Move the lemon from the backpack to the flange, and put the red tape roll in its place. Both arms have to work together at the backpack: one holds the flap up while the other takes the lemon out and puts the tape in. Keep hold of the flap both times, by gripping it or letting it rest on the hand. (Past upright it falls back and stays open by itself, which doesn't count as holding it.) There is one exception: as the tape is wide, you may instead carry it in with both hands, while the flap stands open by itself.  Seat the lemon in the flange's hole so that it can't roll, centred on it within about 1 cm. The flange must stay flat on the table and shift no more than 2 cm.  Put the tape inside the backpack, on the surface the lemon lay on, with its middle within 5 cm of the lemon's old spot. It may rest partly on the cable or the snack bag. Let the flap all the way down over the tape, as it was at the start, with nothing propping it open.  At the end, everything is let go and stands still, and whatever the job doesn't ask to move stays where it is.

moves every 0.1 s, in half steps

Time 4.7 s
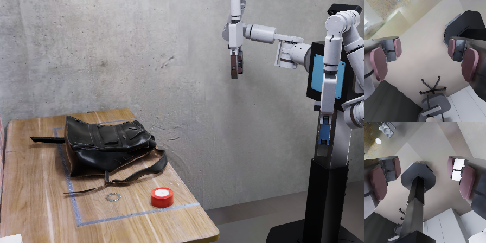C520 R573640828507600499538499593101e567592882 L627656619503600506532494595102e666614598 E514542

R500466500e500466500 L500466500e500464500
R500466500e500466500 L500466500e500466500
R500480500e500480500 L500478500e500480500
R500494500e500494500 L500492500e500492500
Re500498500 Le500500500
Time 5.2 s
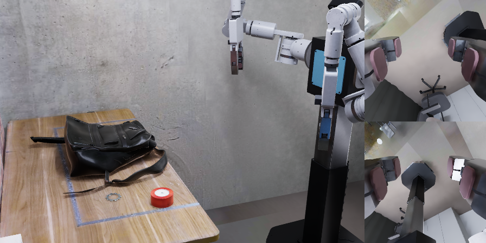C520 R573635828507600499538499593101e567587882 L627651619503600506532494595102e665609598 E514542

Re500498500 Le500500500
Re500498500 Le500500500
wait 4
B505499497
B510498495
B515497494
B518496494
B519495493
B518494492
